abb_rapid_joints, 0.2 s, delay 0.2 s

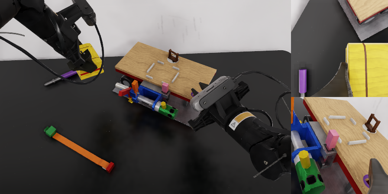R joints 33 97 -30 10 -49 -23, 376 -97 133, 88 39 -29, 47 -81 34, 16. L joints -10 113 -102 -17 65 59, 459 175 171, 28 -32 -91, -86 -50 -8, 72. Camera 14 19 567, 62 2 -78, -1 -100 -3
T_ROB_R: MoveAbsJ [33.4,97.3,-30.5,10.4,-48.8,-22.8], vmax, fine, tool0;
T_ROB_R: g_MoveTo 16.3;
T_ROB_L: MoveAbsJ [-9.9,113.3,-101.9,-17.1,64.8,59.1], vmax, fine, tool0;
T_ROB_L: g_MoveTo 71.7;

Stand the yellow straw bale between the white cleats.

T_ROB_R: MoveAbsJ [31.0,99.1,-29.3,5.3,-53.5,-25.1], vmax, fine, tool0;
T_ROB_R: g_MoveTo 16.1;
T_ROB_L: MoveAbsJ [-20.4,115.0,-110.0,-9.1,62.3,33.7], vmax, fine, tool0;
T_ROB_L: g_MoveTo 30.9;
